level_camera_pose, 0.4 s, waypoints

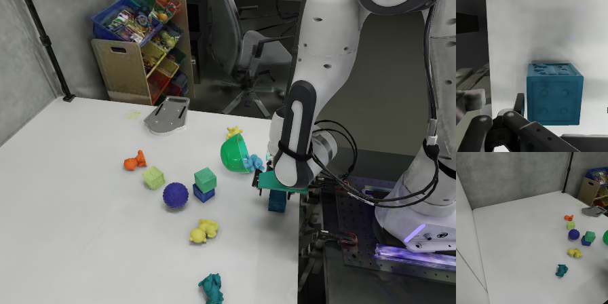R 153 766 582, 0 100 -1, -98 0 18, 88. Camera 813, 0 70 72, 100 0 0
R538691396500600499402500518088

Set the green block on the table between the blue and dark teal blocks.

R521671398499600499400499493088
